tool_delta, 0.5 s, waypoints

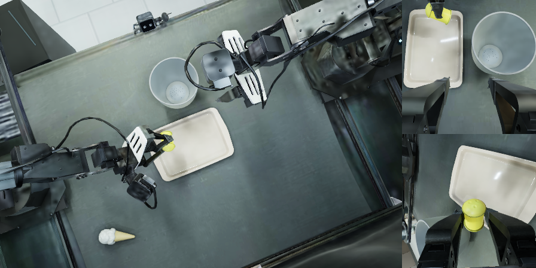R -81 658 48, 72 66 21, -48 70 -53, 27. L 38 575 168, -54 82 -17, -38 -6 92, 48. Camera 744, 1 99 11, 100 -1 0

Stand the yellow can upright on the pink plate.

R520462538523515430473 L500500500500500500501
